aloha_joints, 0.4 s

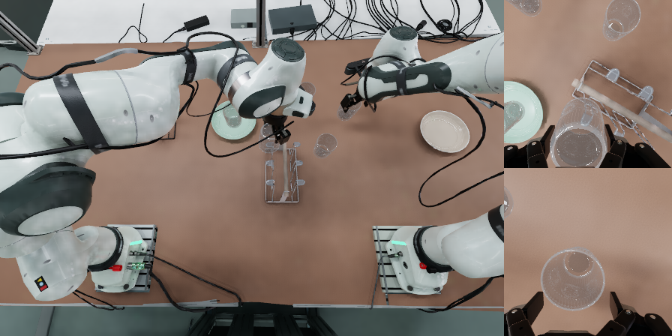R joints 16 18 0 -125 -1 143 1, 534 -377 89, -2 -1 -100, 27 -96 0, 88. L joints -55 23 -1 -96 1 117 2, 357 -23 222, 0 1 -100, -87 -50 0, 69. Camera -10 29 936, 32 2 -95, 0 -100 -2
[-0.960, 0.401, -0.025, -1.676, 0.022, 2.044, 0.038, 0.78, 0.279, 0.318, -0.005, -2.176, -0.019, 2.496, 0.012, 0.99]

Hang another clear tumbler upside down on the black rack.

[-0.958, 0.468, -0.023, -1.735, 0.025, 2.176, 0.037, 0.33, 0.282, 0.404, -0.003, -2.092, -0.019, 2.513, 0.016, 1.00]
